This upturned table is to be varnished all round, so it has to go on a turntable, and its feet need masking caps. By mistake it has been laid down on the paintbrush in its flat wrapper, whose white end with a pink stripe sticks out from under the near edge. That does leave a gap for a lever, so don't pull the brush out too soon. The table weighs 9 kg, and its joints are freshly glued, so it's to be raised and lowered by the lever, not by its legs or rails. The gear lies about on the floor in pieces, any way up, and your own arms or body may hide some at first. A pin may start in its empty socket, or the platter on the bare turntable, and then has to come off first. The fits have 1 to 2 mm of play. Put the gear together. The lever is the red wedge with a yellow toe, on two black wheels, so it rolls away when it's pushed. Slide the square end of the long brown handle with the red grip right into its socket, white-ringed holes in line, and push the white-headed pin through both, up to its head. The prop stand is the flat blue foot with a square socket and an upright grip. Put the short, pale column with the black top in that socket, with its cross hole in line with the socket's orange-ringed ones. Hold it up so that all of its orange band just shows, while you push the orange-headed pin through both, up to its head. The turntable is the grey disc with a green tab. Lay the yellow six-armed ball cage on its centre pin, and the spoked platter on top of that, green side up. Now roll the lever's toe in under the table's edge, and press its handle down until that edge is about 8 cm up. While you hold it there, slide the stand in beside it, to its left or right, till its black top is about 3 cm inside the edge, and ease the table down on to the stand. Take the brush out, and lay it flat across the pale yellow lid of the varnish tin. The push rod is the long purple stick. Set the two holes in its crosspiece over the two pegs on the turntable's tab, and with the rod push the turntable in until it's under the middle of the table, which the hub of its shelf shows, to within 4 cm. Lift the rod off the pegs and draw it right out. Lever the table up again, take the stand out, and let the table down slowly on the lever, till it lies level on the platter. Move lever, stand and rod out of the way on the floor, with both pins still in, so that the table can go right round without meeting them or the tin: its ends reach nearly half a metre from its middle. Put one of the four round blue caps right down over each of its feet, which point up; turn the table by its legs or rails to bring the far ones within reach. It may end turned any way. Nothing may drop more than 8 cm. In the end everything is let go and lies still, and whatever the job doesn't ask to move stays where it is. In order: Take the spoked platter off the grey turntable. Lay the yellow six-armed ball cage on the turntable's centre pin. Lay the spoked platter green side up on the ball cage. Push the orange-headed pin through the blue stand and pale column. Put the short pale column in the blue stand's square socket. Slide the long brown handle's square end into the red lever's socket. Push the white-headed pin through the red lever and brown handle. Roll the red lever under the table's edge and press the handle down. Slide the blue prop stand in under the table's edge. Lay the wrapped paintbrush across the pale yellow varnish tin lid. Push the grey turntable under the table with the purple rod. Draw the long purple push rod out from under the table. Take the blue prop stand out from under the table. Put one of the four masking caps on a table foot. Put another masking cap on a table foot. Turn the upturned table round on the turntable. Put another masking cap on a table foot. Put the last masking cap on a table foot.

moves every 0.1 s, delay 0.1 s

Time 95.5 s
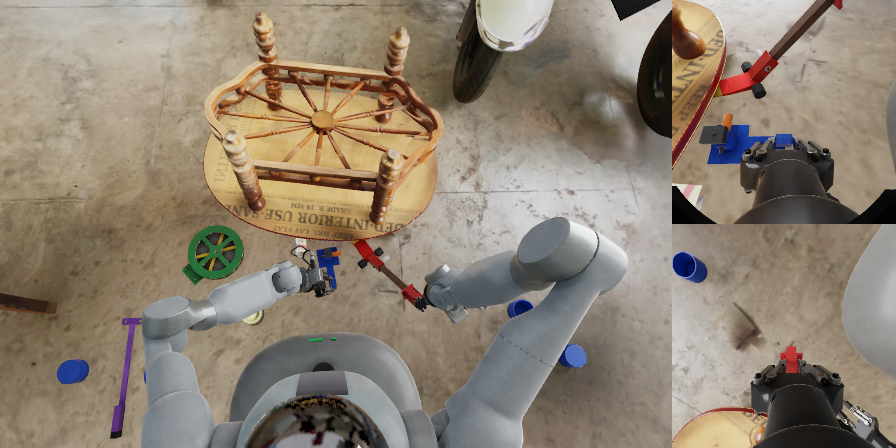C572 R573811285496600506420500441020e599648281 L507853306549587510519500402030e410734258

R506520487506501505490e531526488
R506521488506502505490
R505521489505502506490
R505521490506501506490
R505521492506501505490e522529487
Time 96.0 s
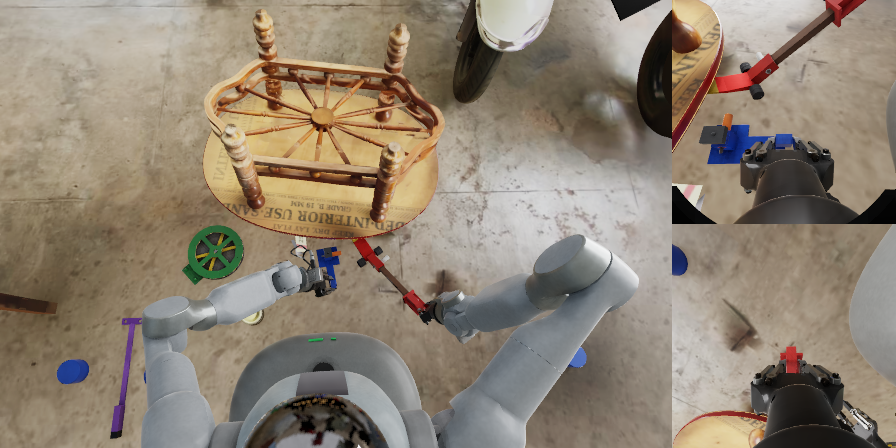C572 R575820281487597518419500441020e610660277 L507853307549587510519500402030e410734258

R505522493506501505490e523530485 Le500496504
R505522495506501505490 Le500496504
R504522495506501505490
R504522497506500505490
R504523498506500505490e514531484
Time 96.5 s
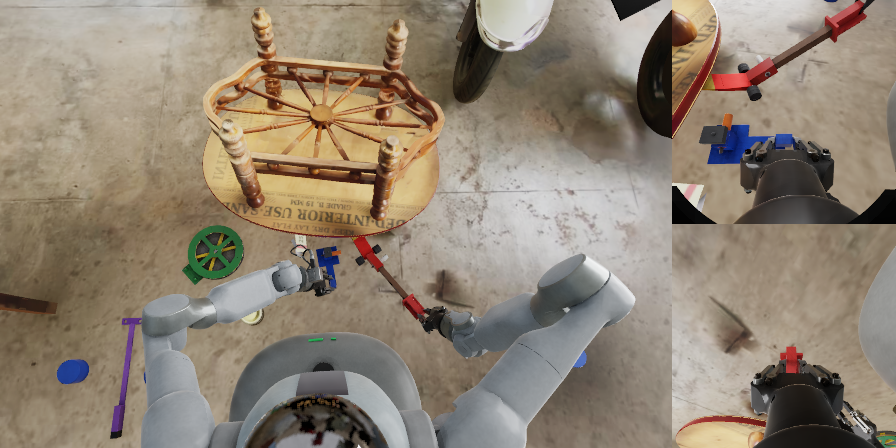C572 R576830279478593530419499441020e617674271 L507853307548587510519500402030e410733259

R503523498507500504490e516532481
R502522499507501505490
R502514499503501503490
R503506500e504506494
R502502499e504501495
